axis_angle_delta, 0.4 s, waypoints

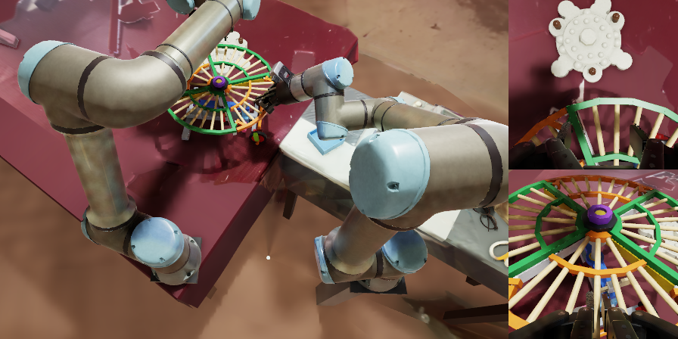R 465 56 198, 32 64 -70, 91 -40 5, 11. L 681 210 264, 16 2 -99, -4 -100 -3, 66. Camera -198 44 975, 47 3 -88, 3 -100 -1

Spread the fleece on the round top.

right position: 0.0 0.0 0.0; rotation: -0.03 1.00 0.06 0.1; gripper: 1.1
left position: 13.9 0.3 -9.1; rotation: -0.14 -0.32 0.94 5.5; gripper: 6.6
